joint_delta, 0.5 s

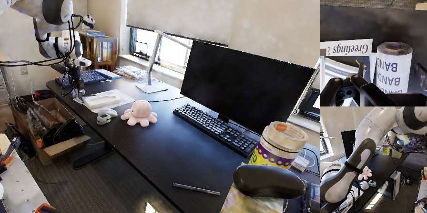R joints 32 58 18 -76 -23 130 60, 510 516 22, 0 -3 -100, 4 100 -3, 76. Camera 60 -447 474, 72 54 -44, 64 -76 13

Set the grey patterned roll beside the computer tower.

R494503505500504514480436
